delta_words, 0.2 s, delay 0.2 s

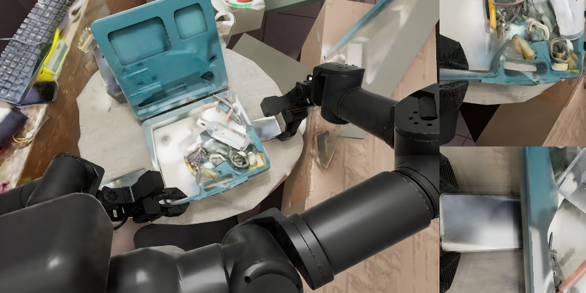R 187 856 307, -25 97 -7, -29 0 96, 78. L -102 769 46, 62 78 9, 37 -19 -91, 16. Camera 858, 0 96 27, 100 0 0

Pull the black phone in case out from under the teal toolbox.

R right 58 away 13 ccw 5 close 14 L tipaway 0 close 16
